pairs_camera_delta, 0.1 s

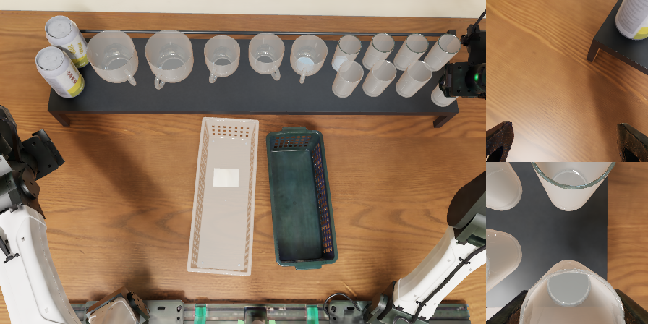R 453 -167 869, -1 -9 100, 100 -2 1, 53. L -393 -16 739, -35 -28 89, 85 -49 18, 70. Camera 928, 3 -31 -95

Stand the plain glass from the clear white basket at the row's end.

R: position x=-1 y=-11 z=+3 rotation rx=+1.6 ry=-1.7 rz=-0.8 grip=-14 | L: position x=+0 y=+0 z=+0 rotation rx=+0.0 ry=-0.1 rz=-0.1 grip=+1
